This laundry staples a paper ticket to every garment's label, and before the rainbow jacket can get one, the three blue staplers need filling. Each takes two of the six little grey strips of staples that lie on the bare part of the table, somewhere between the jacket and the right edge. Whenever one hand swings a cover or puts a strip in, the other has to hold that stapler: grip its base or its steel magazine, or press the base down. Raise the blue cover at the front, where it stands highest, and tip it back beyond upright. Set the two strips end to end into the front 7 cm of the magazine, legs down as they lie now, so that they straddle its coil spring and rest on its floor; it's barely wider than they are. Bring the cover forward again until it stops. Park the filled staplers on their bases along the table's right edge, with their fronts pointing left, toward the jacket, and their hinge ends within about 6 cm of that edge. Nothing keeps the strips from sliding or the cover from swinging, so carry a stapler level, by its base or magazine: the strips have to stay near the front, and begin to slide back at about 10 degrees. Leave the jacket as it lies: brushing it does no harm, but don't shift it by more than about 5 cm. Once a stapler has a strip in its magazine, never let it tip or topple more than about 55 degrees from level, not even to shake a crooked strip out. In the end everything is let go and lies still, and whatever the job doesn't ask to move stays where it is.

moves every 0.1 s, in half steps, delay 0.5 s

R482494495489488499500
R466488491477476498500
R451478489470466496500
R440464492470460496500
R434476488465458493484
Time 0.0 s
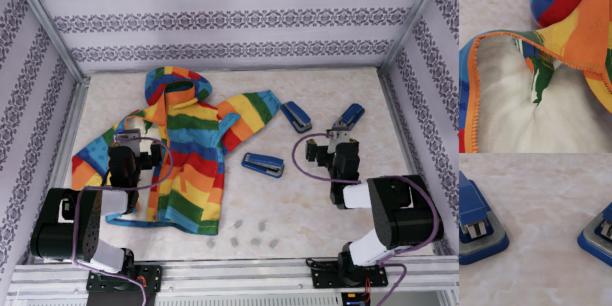C561 R575723387505538593600495497096 L427720385495537593600502505096

R433496476458456491484
R429502468457454487491
R428496466459454487500
R429492468461454486500
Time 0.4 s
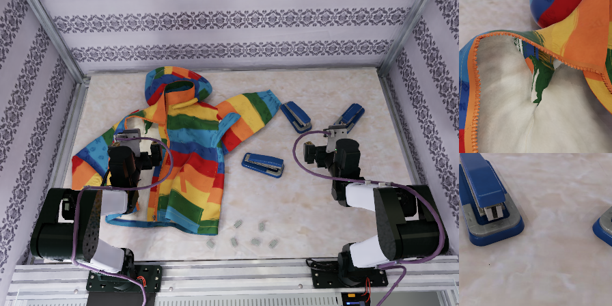C561 R571721387496548588599494508096 L427720385495537593600502505096

R431492468461454486500
R432500465460454484500
R433512461457454481500
R434514458457456479500
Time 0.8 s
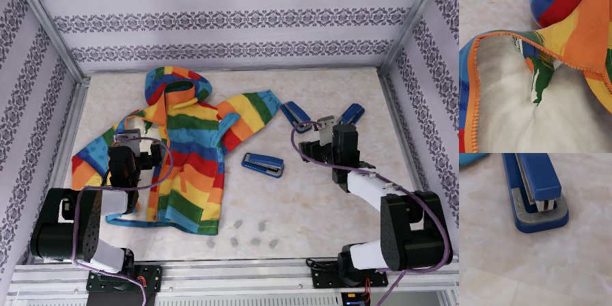C561 R563721385483564575596492528081 L427720385495537593600502505096

R436510458458456477500
R438506459460456476500
R442506458459458474500
R446506457461458472500
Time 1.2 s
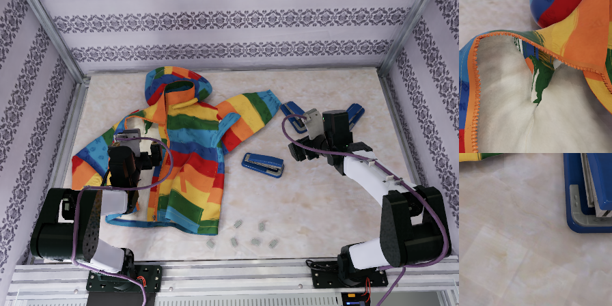C561 R553718383475576559587492548081 L427720385495537593600502505096

R449508454462458469500
R455508452463460467500
R460508453464460462500
R480506458473472470500
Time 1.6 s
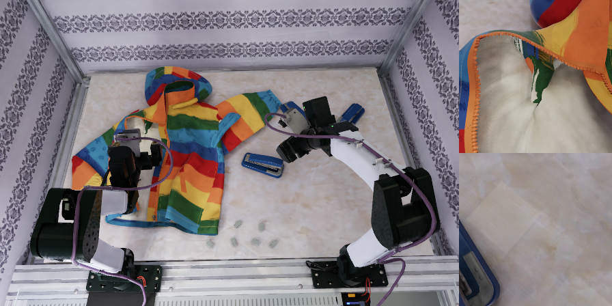C561 R542719381473588540574492567081 L427720385495537593600502505096

R485506461475474470500
R491504461477476471500
R485502469479476471500
R489504470483482476500
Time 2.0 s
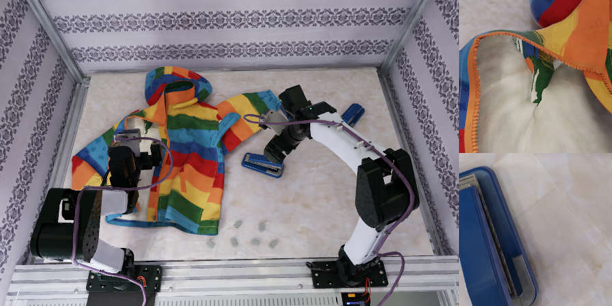C561 R532719378477595522558495581081 L427720385495537593600502505096

R497504468483484478500
R500502471483486478500
R497502474486486479500
R493502475486484479500
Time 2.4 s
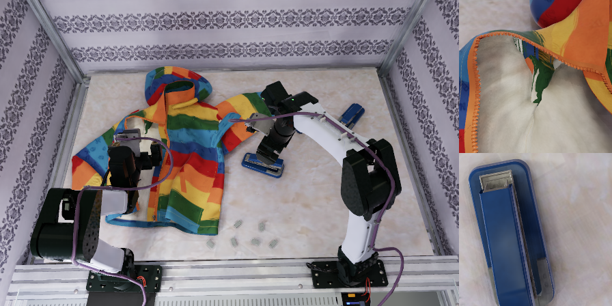C561 R526719376485598513547496588081 L427720385495537593600502505096

R494504473485484477500
R497502474486486479500
R504502476486490481500
R510502476487492485500
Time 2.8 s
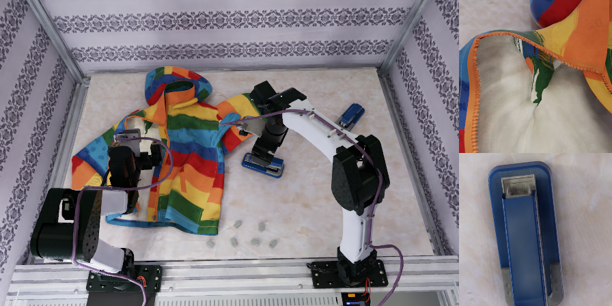C561 R524719375490599509542496591081 L427720385495537593600502505096

R513502480490494486500
R511502480490496488500
R509502481491496490500
R509502481491496490500
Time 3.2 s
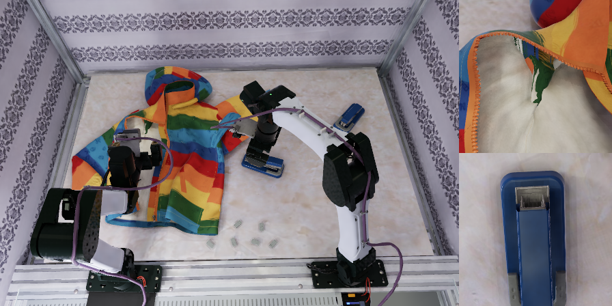C561 R521719374495600505536497593081 L427720385495537593600502505096

R508502483493496491500
R506502486494496493500
R506500490
R503500497
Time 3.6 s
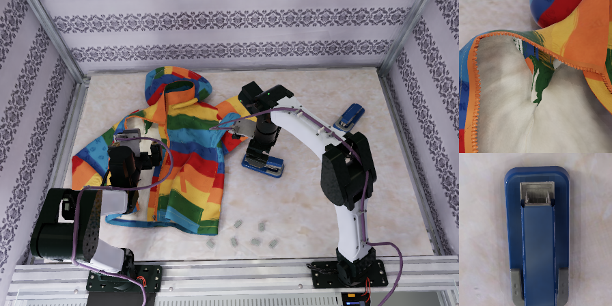C561 R522719374497600504535497593081 L427720385495537593600502505096

hold
hold
hold
R494526510
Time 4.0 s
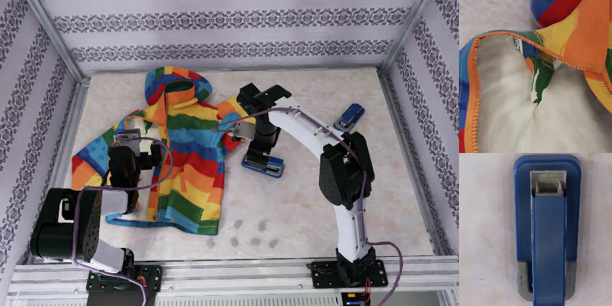C561 R522720371500600501533499594081 L427720385495537593600502505096

R491550519
R488574524
R488582524
R491572521
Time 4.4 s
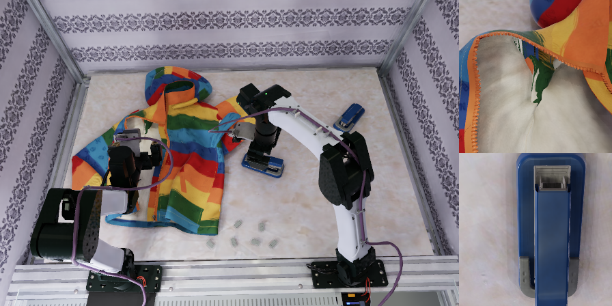C561 R523720371501600501533499594081 L427720385495537593600502505096

R494562516505502503500
R494552516507504504500
R497548511505504505500
R498546509505504503500
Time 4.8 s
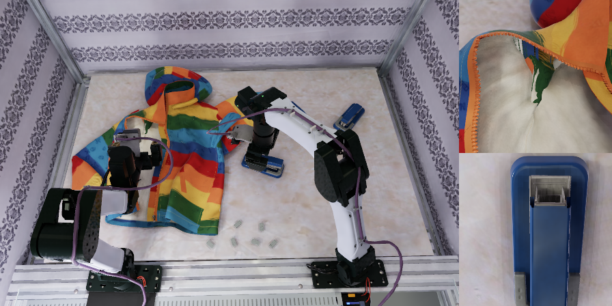C561 R522727373502600499533501594081 L427720385495537593600502505096

R498538509
R500536508
R500534506
R501534504
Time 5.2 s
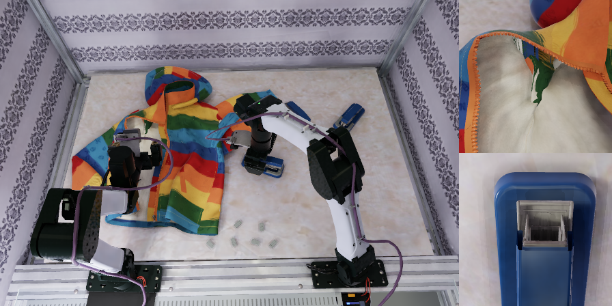C561 R521734374502600499533500595081 L427720385495537593600502505096

R503536503
R503532503
R503526503
R503520503
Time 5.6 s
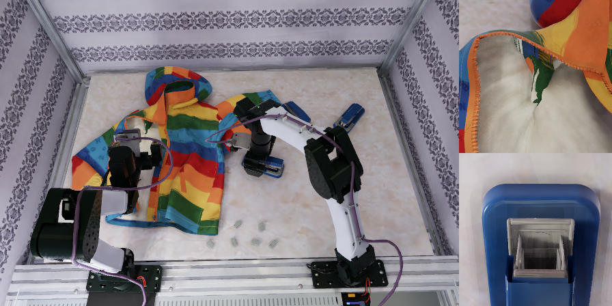C561 R521738374501600500533499595081 L427720385495537593600502505096

R502518501
R504518501
R504518501
R504514501
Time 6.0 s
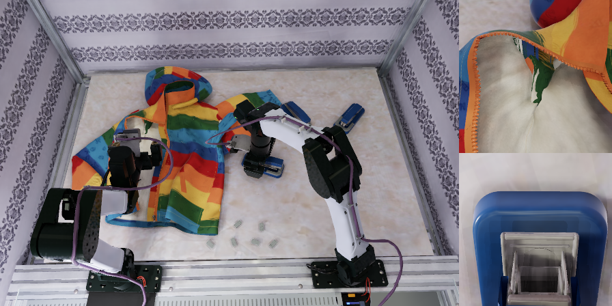C561 R521740374501600500533499595081 L427720385495537593600502505096

R502510501
R502510501
R502506501
R502502501
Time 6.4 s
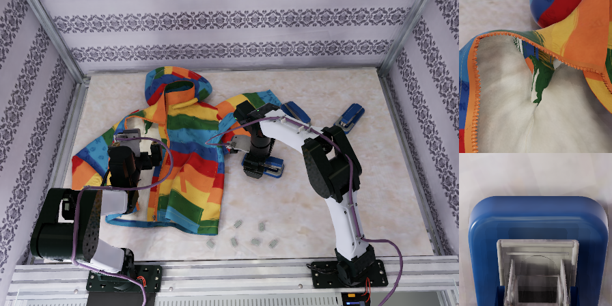C561 R521741374501600501533499595080 L427720385495537593600502505096

R502504501501502502460
R503504503501502502460
R502502501501502502478
R502504499499502502485
R502504499499502502485
R502502499499502502485
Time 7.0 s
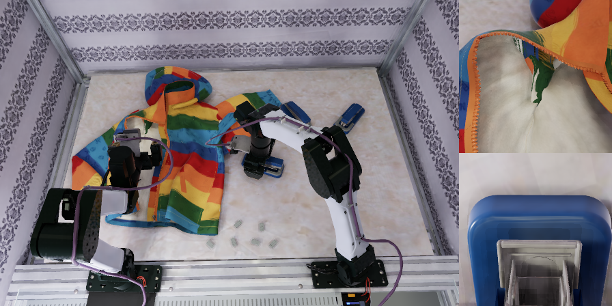C561 R521741375501600501533498595062 L427720385495537593600502505096

hold
R501504498
R499474496
R499446496
R503430497498508501490
R508416498501516502490
R513424501503532503490
R523436500503546503490
R530438502503556503490
R532438503505562505490
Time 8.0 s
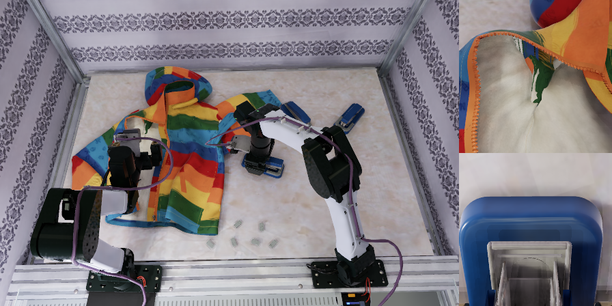C561 R521740374502600500533499595056 L427720385495537593600502505096

R533438499505564505490
R532440495505564505490
R530444496507564504490
R528446496507564504490
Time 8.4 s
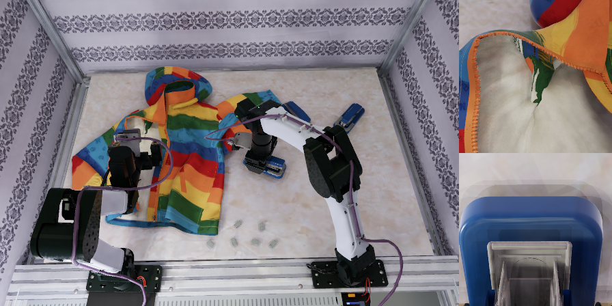C561 R523738375504600499547499588056 L427720385495537593600502505096

R529446498508564506490
R528446504510564506490
R527446507510562506490 L511472509506504500489
R523446508512560507490 L520446519512510499489
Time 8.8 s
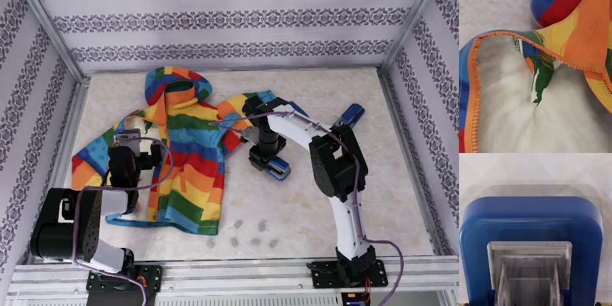C561 R528737375504600498570499571056 L427720385495537593600502505096

R516448506512548507490 L521434523515510500494
R514450506512546507490 L543420534518520499500
R512448511512542507490 L563424538518526499500
R512450511512542507490 L573436535515532500500
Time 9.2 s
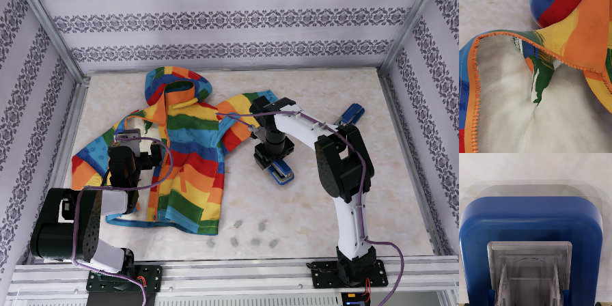C561 R533737374505600496588497548056 L427720385495537593600502505091

R509450510512534507490 L558450527513526501500
R509450508512530507490 L550466521508524500500
R507450509512526507490 L549478517504522501500
R505450511512524507490 L551482519504522501500
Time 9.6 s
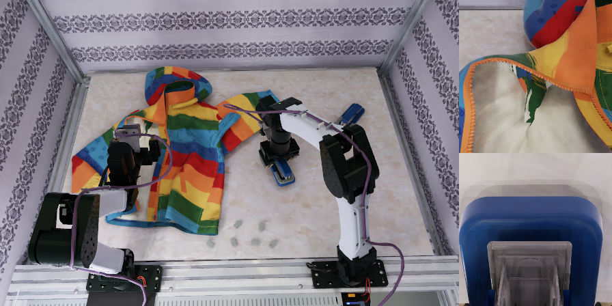C561 R537737374506600495596496528056 L431713388500532595600501500086

R505450511512522507490 L547486518503520503500
R505450509512520507490 L537490514503518503500
R503450510512518507490 L533488513503516503500
R503450510512516507490 L531488514504514501500
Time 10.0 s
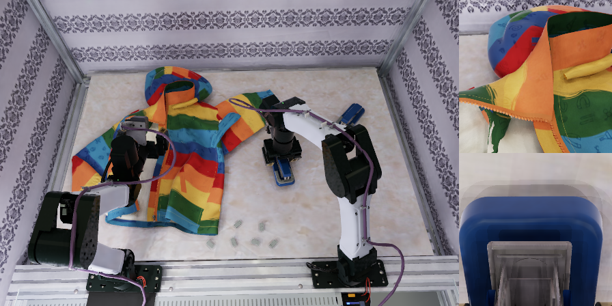C561 R539737374506600495599495515056 L438709391511528595599500489086

R503450510512514507490 L532486516504514501500
R503450510512514507490 L532486516504514501500
R502450508512512507490 L527482515505512503500
R500450508512510507490 L520482513507510502500
